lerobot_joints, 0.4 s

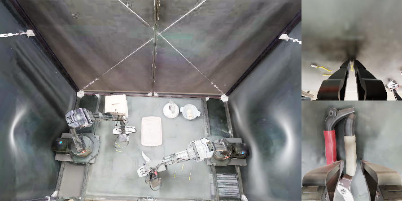R joints 15 37 -11 -1 63 -101, -128 18 12, 0 1 -100, -43 90 1, 30. L joints 35 14 38 -33 58 139, 67 184 13, -49 -6 -87, 11 -99 0, 6. Camera -215 21 1247, 44 -1 -90, 2 -100 2
{"right_j1.pos": 15.3, "right_j2.pos": 36.7, "right_j3.pos": -10.7, "right_j4.pos": -0.6, "right_j5.pos": 62.9, "right_j6.pos": -100.7, "right_grip.pos": 47, "left_j1.pos": 34.7, "left_j2.pos": 14.1, "left_j3.pos": 37.6, "left_j4.pos": -33.3, "left_j5.pos": 57.5, "left_j6.pos": 139.4, "left_grip.pos": 9}

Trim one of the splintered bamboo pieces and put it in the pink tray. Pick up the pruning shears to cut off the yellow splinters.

{"right_j1.pos": 15.3, "right_j2.pos": 36.4, "right_j3.pos": -10.8, "right_j4.pos": -0.6, "right_j5.pos": 63.2, "right_j6.pos": -100.8, "right_grip.pos": 39, "left_j1.pos": 34.7, "left_j2.pos": 14.1, "left_j3.pos": 37.6, "left_j4.pos": -33.3, "left_j5.pos": 57.6, "left_j6.pos": 139.5, "left_grip.pos": 0}
